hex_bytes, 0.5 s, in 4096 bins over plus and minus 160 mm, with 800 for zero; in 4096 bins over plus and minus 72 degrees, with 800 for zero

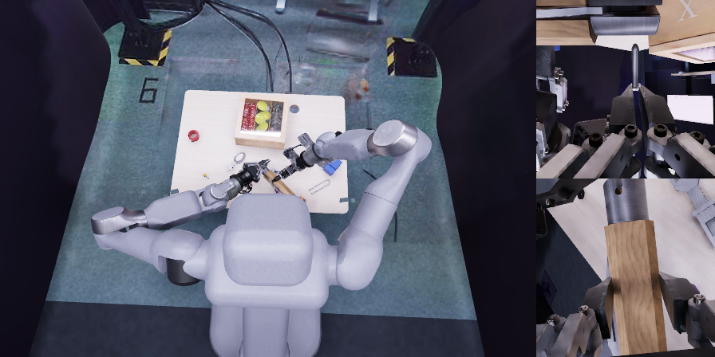R 40 1279 405, -63 75 -21, 56 62 55, 40. L 5 1234 471, 67 39 63, -67 -5 74, 7. Camera 1374, 0 95 30, 100 0 0

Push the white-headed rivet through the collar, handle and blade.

800800800800800800FFF8197FD7F48147FC82EFFF
